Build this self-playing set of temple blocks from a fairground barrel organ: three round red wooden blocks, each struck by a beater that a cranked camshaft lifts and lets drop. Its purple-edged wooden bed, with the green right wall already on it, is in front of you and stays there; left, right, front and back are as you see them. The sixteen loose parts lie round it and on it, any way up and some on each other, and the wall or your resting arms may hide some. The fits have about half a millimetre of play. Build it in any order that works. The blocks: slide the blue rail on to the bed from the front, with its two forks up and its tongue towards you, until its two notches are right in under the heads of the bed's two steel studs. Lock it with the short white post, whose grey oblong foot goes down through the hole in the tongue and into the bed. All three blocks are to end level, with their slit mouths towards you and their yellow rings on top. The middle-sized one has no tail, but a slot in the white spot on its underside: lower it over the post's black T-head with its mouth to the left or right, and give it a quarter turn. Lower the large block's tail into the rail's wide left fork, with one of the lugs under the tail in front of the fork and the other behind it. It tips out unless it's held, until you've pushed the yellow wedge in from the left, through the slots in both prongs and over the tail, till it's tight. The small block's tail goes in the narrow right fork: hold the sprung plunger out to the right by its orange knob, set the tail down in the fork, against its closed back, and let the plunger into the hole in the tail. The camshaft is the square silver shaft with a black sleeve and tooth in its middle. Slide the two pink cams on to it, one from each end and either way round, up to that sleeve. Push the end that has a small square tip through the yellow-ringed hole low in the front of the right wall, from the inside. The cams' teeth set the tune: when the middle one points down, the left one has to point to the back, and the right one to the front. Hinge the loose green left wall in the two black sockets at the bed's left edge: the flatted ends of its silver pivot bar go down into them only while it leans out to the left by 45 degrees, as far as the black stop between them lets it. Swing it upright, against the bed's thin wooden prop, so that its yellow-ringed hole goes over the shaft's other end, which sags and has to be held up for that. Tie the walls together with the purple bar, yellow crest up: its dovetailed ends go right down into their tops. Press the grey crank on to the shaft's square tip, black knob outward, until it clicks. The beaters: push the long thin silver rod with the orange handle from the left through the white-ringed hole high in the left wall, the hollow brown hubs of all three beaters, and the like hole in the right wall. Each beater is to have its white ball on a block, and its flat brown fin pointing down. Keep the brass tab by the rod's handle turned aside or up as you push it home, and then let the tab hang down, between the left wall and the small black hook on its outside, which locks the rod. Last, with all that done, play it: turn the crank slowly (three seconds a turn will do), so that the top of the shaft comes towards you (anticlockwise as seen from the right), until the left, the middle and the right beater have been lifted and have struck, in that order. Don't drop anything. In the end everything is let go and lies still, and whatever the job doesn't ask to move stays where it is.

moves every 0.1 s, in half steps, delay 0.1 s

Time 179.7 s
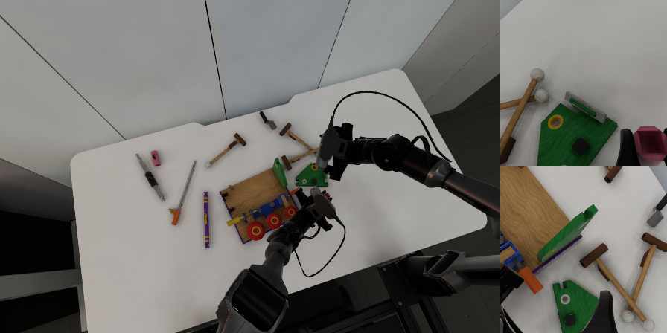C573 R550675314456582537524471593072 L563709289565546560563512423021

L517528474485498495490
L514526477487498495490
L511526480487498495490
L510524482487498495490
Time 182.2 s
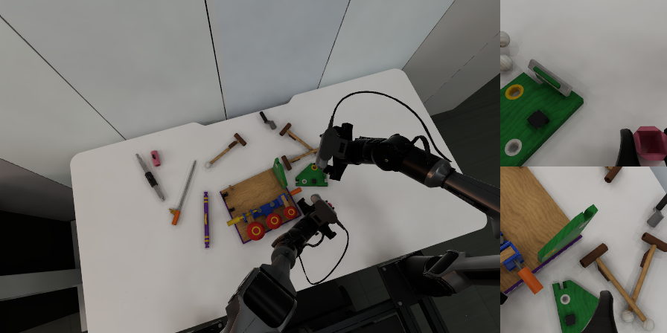C573 R550675314457582537524471593072 L566718283565551555565499424021

L503504503
L503498503
L503498503
L503498503
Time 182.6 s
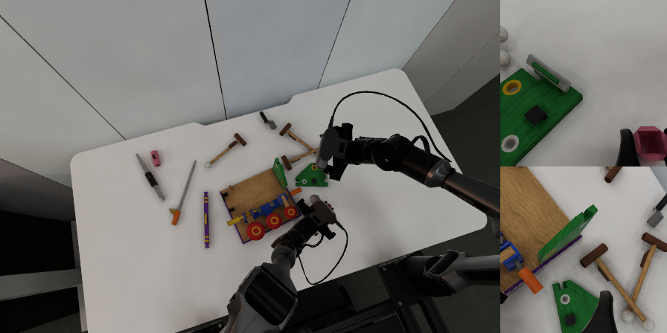C573 R550675314457582537524471593072 L566719283566551555565498424021

L503498503
L503498503
hold
L501498503500502500524
L499498502500500500524
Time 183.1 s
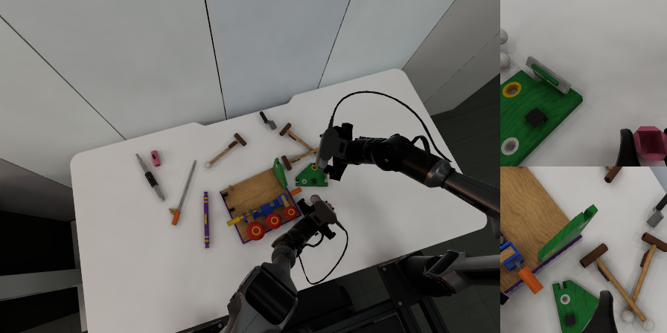C573 R550675314457582537524471593072 L567719283566551556565499424023

L500500500500500500519
hold
hold
hold
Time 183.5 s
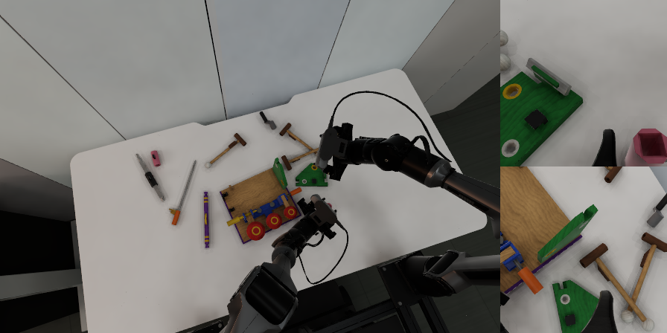C573 R550675314457582537524471593072 L567718283566551556565499424044

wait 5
L490492492
L482486485
L464468471
L453448463
L436428464503498499500
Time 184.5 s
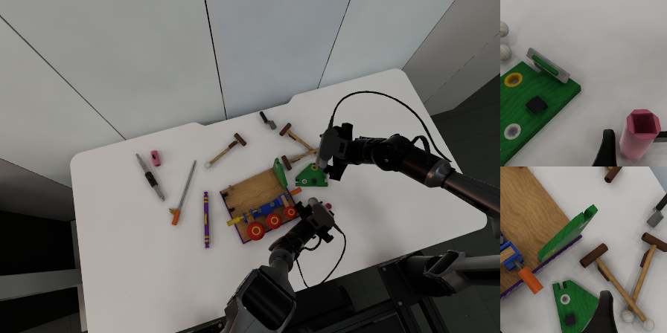C573 R550675314457582537524471593072 L563717280565552555565499424044

L427420467503496499500
L421438496499490502500
L422460524496484505500
L425480540493480508500
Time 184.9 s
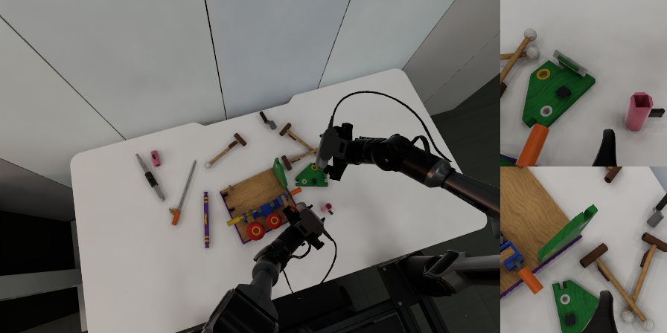C573 R550675314457582537524471593072 L552706277563552557567500426044

L425494546491476508500
L428500551491476508500
L429500558491474508500
L450494546494480504500
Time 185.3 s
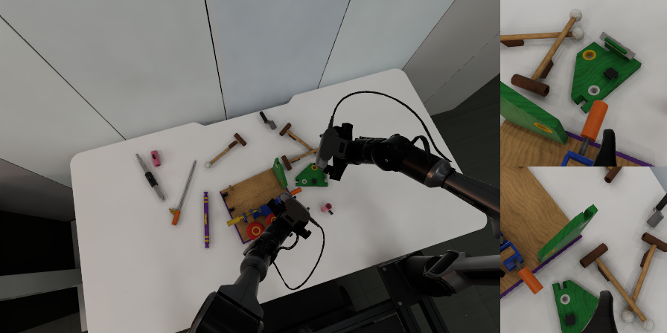C573 R550675314457582537524471593072 L540706284553558562575501434044

L448494546492480504500
L440496551492478504500
L431498559490474505500
L445498545492480504500
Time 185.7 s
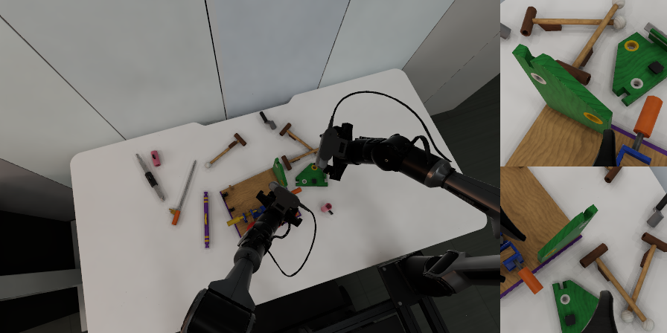C573 R550675314457582537524471593072 L531706292544562565582501443044

L444502540492480504500
L435508541490478503500
L427510547488474504500
L441508537490478503500
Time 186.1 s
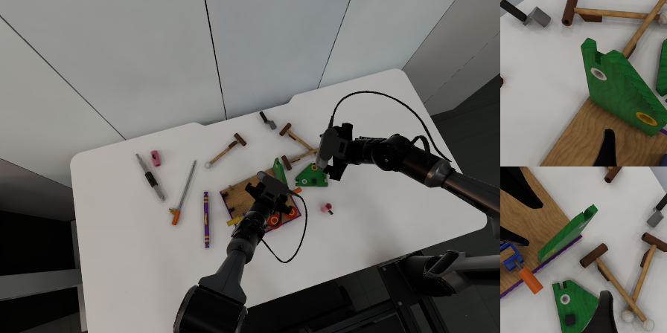C573 R550675314457582537524471593072 L522706299535566567588502452044

L438508534489478502500
L431508536489476502500
L421510541487474502500
L437508529490480503500
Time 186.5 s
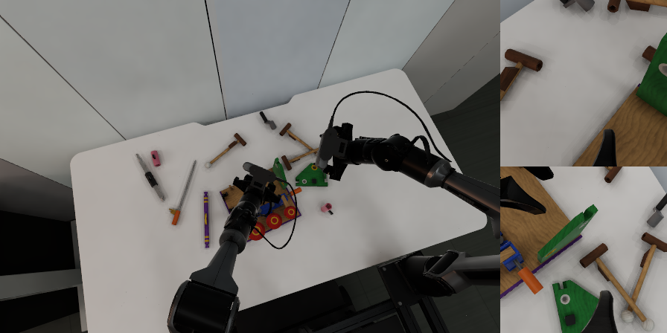C573 R550675314457582537524471593072 L511707305526570567593502463044

L436508527489480501500
L432508527489480502500
L419510532487474502500
L435508524489480502500
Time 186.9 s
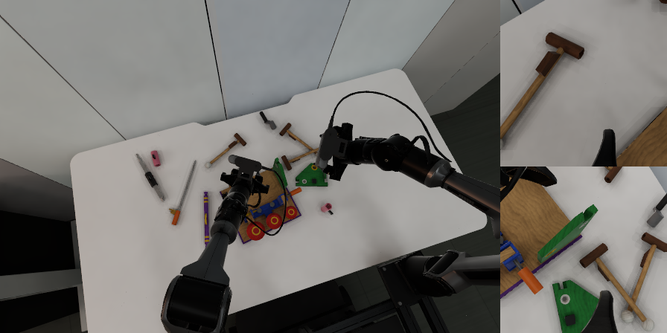C573 R550675314457582537524471593072 L501708310517574565596501474044

L432508519489480501500
L427508517487478500500
L415508520487474500500
L432506515490480499500
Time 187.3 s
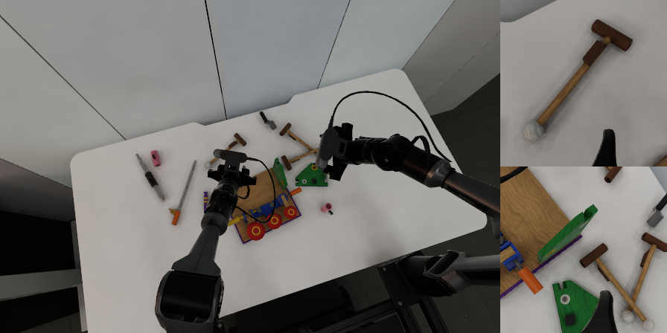C573 R550675314457582537524471593072 L489709314508578562599501485044

L433506511488480498500
L427506511487478500500
L416506511485474499500
L432506507488480498500
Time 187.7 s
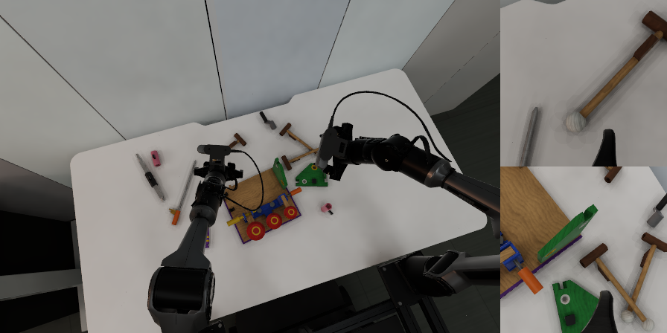C573 R550675314457582537524471593072 L478710316501581558600501497044

L430506501488480498500
L424506500486478497500
L416506499486474497500
L433504498489480496500
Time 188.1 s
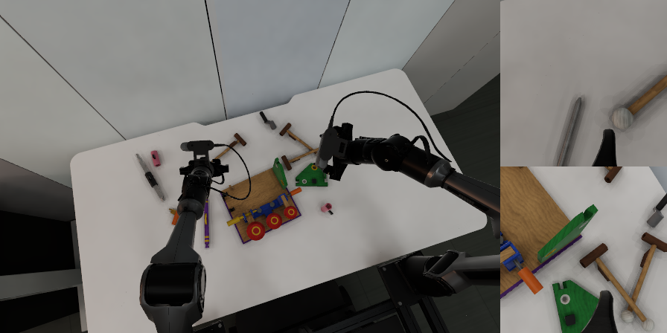C573 R550675314457582537524471593072 L466711317495585553600501508044

L430504493489478496500
L425506489487476495500
L417506489485474493500
L436504489489478494500
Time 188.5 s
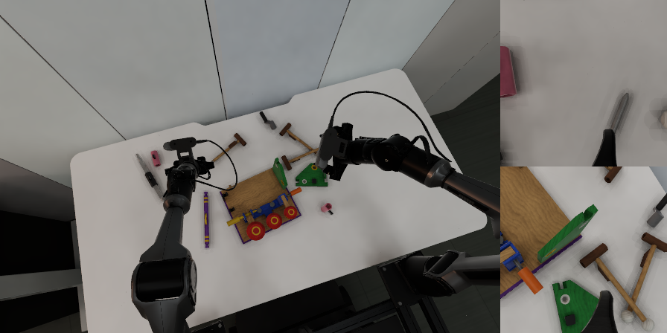C573 R550675314457582537524471593072 L454712317490588546598501519044

L434504484489478494500
L431504481487476494500
L421504477485474493500
L437504481488478492500
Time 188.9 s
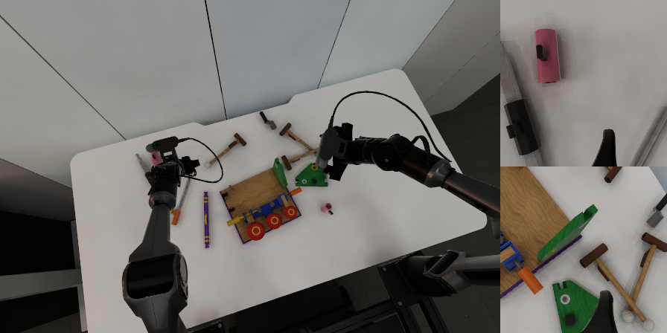C573 R550675314457582537524471593072 L442712314487591539595501531044

L436506476488476492500
L435508474488476492500
L436508472488476492500
L445508475490480492500
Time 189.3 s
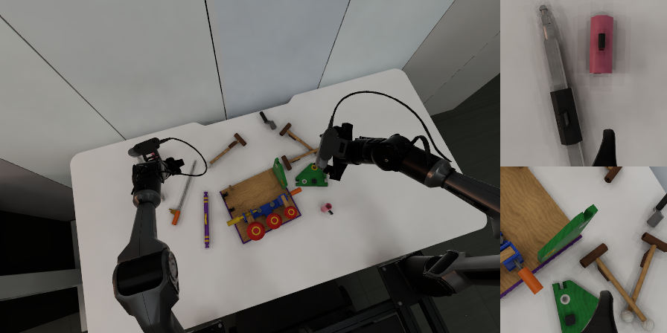C573 R550675314457582537524471593072 L431713311485594532591501542044

L455512476492482491500
L467516480492484491500
L476518483494488494500
L480516485496490494500
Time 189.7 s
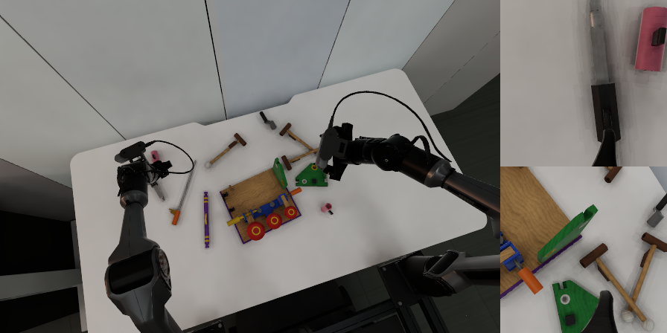C573 R550675314457582537524471593072 L423715308485595526587500550044

L483512488496490494500
L484510490498490495500
L486508491498492495500
L486508491497492497500
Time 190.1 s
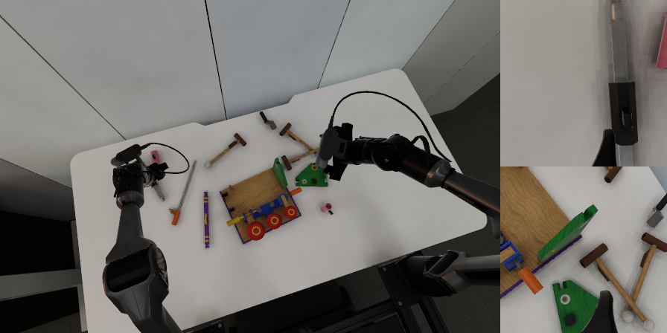C573 R550675314457582537524471593072 L420717306485596524585500553044

L486508491497492497500
L490506492497494497500
L494504494499494497500
L498500495
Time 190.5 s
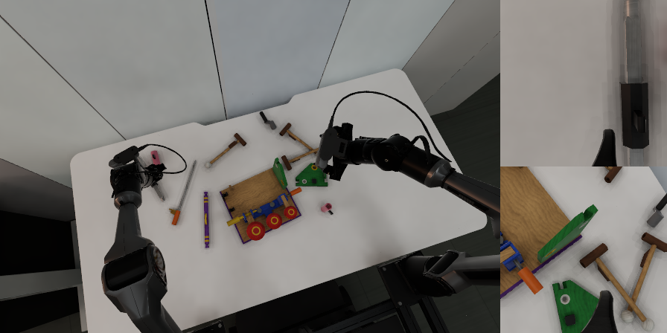C573 R550675314457582537524471593072 L418719305486596522584500555044

hold
hold
hold
hold
